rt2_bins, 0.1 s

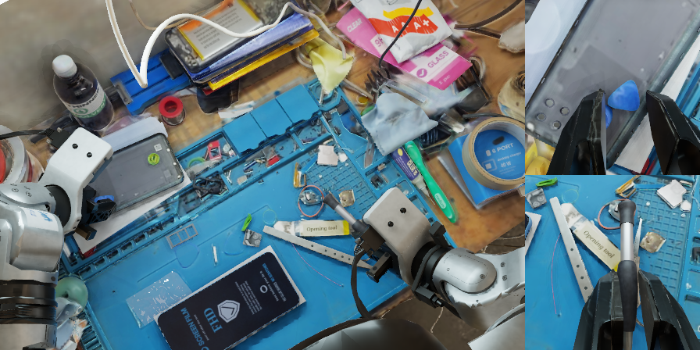R 164 -157 42, 68 18 -71, 26 -96 1, 14. L 371 103 26, 18 -38 -91, -89 -46 2, 29. Camera 104 23 697, 27 -16 -95, -51 -86 0

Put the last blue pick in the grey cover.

0 130 130 129 128 128 128 255 128 128 129 128 128 128 163
